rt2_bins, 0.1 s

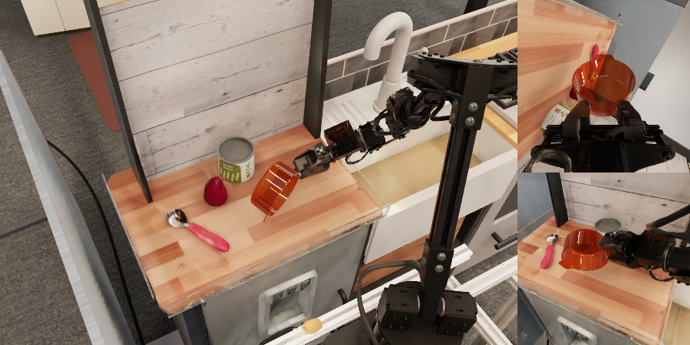R 289 -2 93, 12 95 -29, -37 32 87, 30. Camera -154 277 682, 59 -27 -76, -41 -91 0

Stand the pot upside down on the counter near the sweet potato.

0 128 133 128 129 99 149 156
